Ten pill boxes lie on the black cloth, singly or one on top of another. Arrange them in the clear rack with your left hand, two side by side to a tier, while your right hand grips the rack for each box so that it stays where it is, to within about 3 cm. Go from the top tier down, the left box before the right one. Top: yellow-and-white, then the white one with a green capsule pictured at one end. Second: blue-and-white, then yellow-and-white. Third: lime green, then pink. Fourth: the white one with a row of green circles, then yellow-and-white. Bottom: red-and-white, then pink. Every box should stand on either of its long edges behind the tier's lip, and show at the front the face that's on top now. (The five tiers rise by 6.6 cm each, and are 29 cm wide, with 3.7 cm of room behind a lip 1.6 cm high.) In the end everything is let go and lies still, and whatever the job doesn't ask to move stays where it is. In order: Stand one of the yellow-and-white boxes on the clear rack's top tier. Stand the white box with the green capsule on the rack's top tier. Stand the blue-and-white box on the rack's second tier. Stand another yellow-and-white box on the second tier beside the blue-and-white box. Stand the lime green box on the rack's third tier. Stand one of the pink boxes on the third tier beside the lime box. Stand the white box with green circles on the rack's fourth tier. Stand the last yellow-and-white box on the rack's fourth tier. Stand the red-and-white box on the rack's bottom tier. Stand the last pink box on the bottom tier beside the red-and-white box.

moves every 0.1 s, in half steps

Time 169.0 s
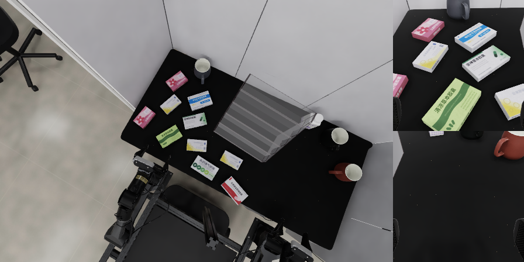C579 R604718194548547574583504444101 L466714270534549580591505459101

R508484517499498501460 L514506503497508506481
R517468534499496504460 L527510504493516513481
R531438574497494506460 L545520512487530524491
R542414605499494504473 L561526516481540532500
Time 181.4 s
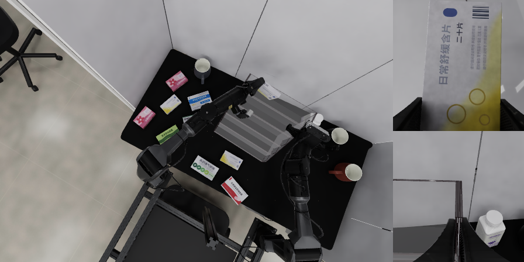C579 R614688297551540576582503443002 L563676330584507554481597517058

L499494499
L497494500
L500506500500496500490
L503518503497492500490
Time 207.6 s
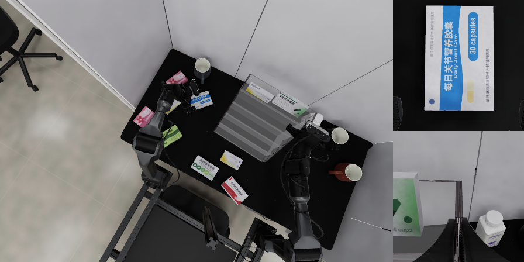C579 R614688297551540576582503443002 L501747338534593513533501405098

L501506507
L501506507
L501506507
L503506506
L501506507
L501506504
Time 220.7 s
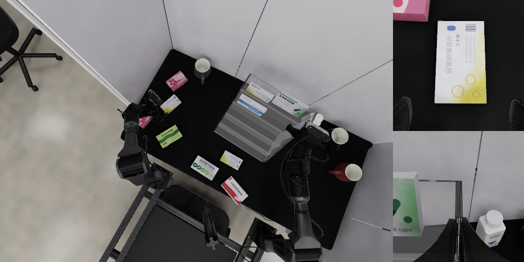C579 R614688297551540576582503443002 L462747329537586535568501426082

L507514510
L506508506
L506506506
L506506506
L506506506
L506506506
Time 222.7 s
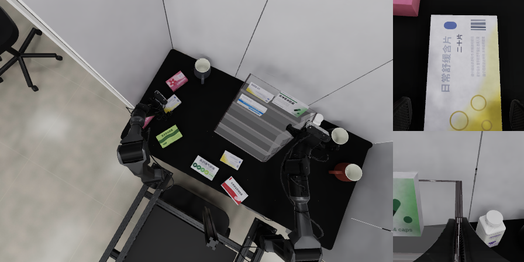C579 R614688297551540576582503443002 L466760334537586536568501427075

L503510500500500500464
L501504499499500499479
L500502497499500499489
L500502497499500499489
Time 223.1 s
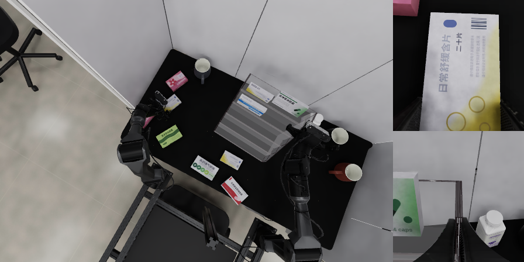C579 R614688297551540576582503443002 L466761334537585537568502427058

L500502497499500499489
L500498497
L499494496
L504480496499502499490
L507468496500504497490
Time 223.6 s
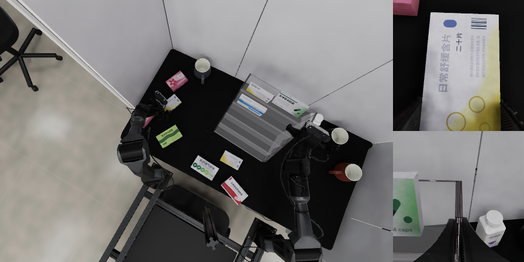C579 R614688297551540576582503443002 L466761333537585536568501427058

L538438479506524497490
L567414468514544497490
L598398451527562504490
L613396441537572509490
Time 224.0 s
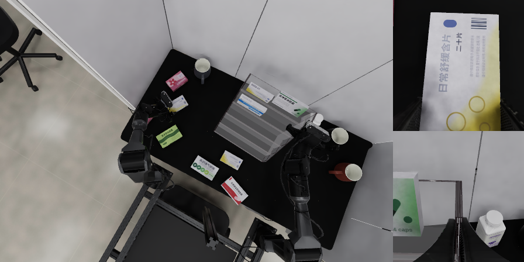C579 R614688297551540576582503443002 L478748329546582535550509414058

L616396435548570514490
L612400428552564516490
L609400428558556516490
L604396434562548514490
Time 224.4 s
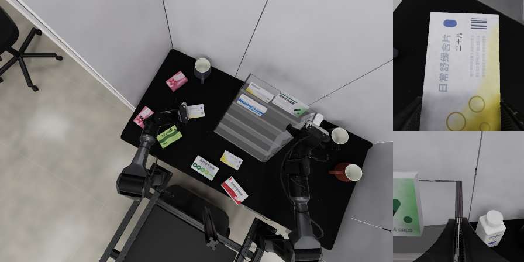C579 R614688297551540576582503443002 L498731316554574540514538409058

L601398434562544509490
L599400433558542504490
L604410426554544500490
L608416421550548499490
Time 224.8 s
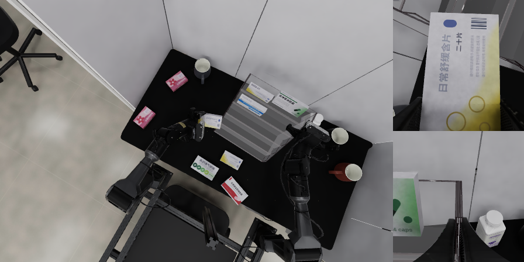C579 R614688297551540576582503443002 L516717303565562544489565425058

L615424423548554500490
L622428424549558502490
L633436438554558503490
L643450451557558506490
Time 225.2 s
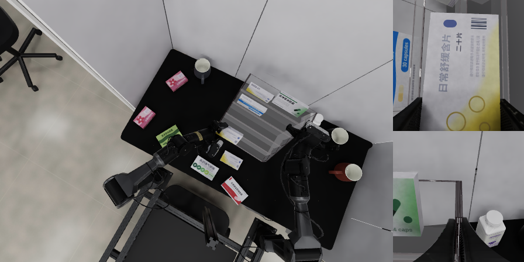C579 R614688297551540576582503443002 L537708290578553534466581452058

L650452481561546505490
L653448504564538499490
L650436535561522488490
L644426554561512479490
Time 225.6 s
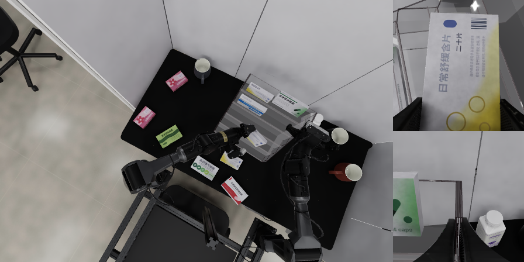C579 R614688297551540576582503443002 L562704291585543531459590488058

L634414573555498468490
L627404583550492459490
L590424563534492466490
L558448538523496477490
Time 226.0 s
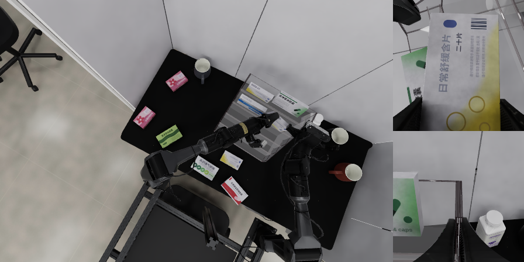C579 R614688297551540576582503443002 L582695303589520541474596509058

L530470516511498486490
L521478507507500490490
L511480503504500493490
L507478501504500493490
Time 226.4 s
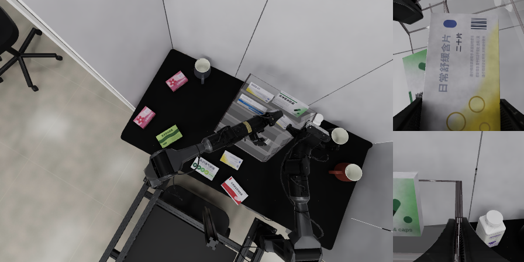C579 R614688297551540576582503443002 L585695304589517542476596511058

L503476500503500494490
L501476501503500494490
L501476501504500496490
L500478500504500496490
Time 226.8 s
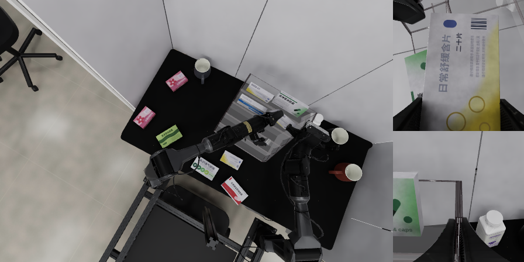C579 R614688297551540576582503443002 L585695304589517542476596512058

L500480500504500496490
L500480500
L500480500
L500480500
L500480500
L500480500
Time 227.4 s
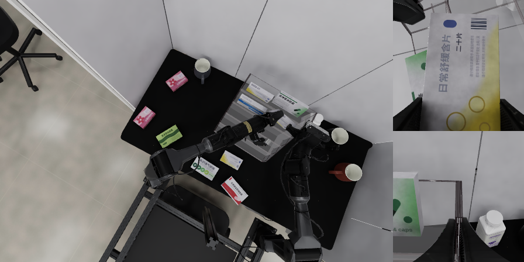C579 R614688297551540576582503443002 L585695304589517542476596513058

L500482500
L500484500
L500488500
L500492500
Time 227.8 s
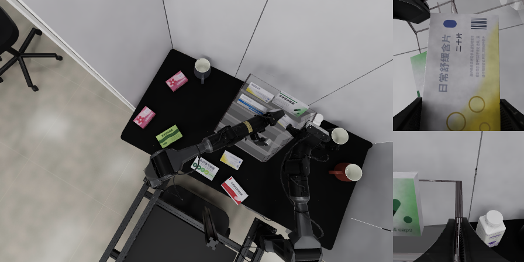C579 R614688297551540576582503443002 L585693304590515542477596513058

L499494501
L499494501
L500496500
L500496500
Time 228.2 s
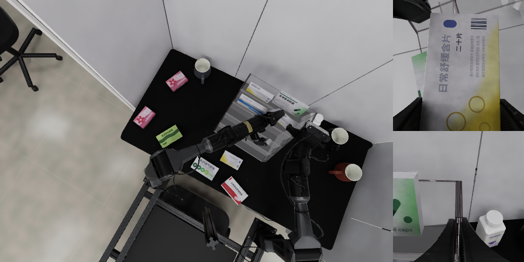C579 R614688297551540576582503443002 L586693304590515542478597513058

L499496501
hold
hold
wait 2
L500510503499498499490
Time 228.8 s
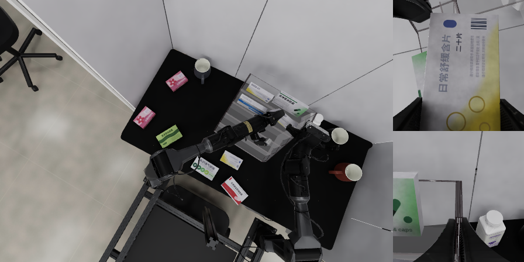C579 R614688297551540576582503443002 L586693304590515542478597513058

L501522504
L503536503497498500490
L501554501496498504490
L499556496494498508490
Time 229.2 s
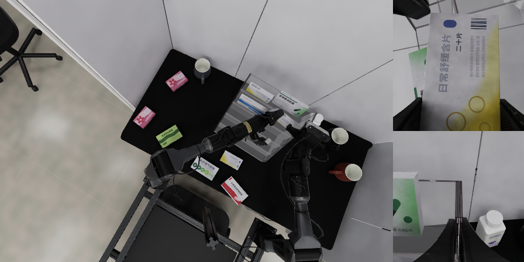C579 R614688297551540576582503443002 L585695305589513543480597511058

L496550490494500508490
L496538490494500508490
L496530493494500506490
L497516494496500504514
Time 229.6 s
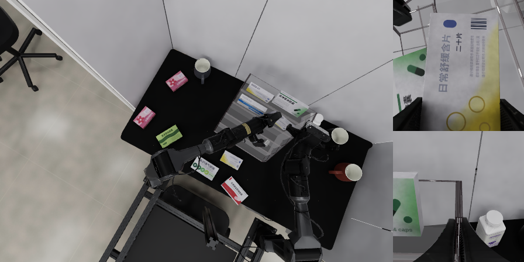C579 R614688297551540576582503443002 L585699304589516543477597510060

L499510496497502503512
L492506491497502503507
L485506487
L476504487
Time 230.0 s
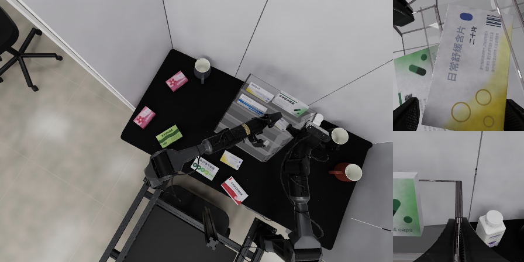C579 R614688297551540576582503443002 L584699303589516543478597509069

L470504484
L463502480
L458502477
L452502474
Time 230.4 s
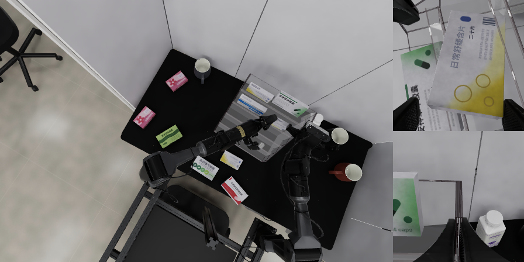C579 R614688297551540576582503443002 L578698300589517542478597508069

L448500473
L465502481
L482504490
L493510496
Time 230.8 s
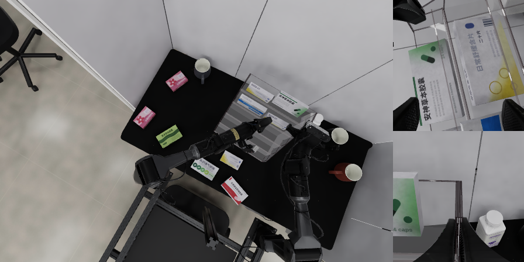C579 R614688297551540576582503443002 L573696298589517542478597508069

L494512497
L494512497
L496510496
L494510497
L496508496
L496508496
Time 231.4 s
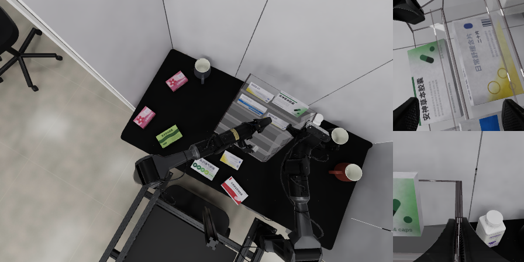C579 R614688297551540576582503443002 L573696297589517542478597508069

L497510497
L496510499
L496510499
L496510499
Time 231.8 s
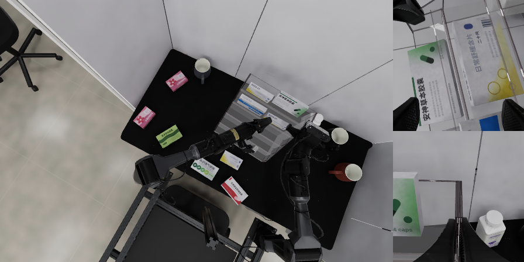C579 R614688297551540576582503443002 L573696297589517542478597508069

L496510499
L496510499
L496508499
L496506499
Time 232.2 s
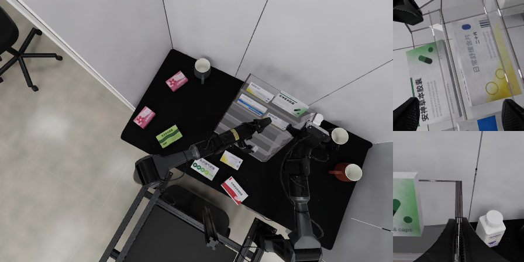C579 R614688297551540576582503443002 L573697297589517542477597508069

L496506499
L496504499
L496506499
L497506500
L499506499
L497506500
L497506500
L497506500
L476514504492496503524
L453524510483492506524
L429534519472486508512
